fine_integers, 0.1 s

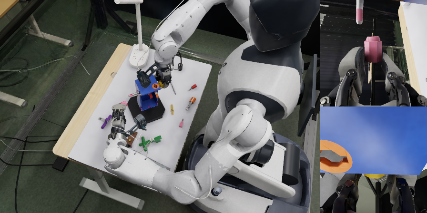R 369 10 231, 1 1 -100, 70 -71 0, 40. L 508 180 200, 33 -94 -2, -15 -3 -99, 25. Camera 110 743 1244, 19 -51 -84, -94 -35 0
36908,991,23097,-29032,-11884,-158,4003,50821,17967,19988,-5255,20893,-21064,2483

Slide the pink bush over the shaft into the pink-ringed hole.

36905,981,23119,-29041,-11887,-176,3558,52234,16953,22164,-2770,20879,-21256,0
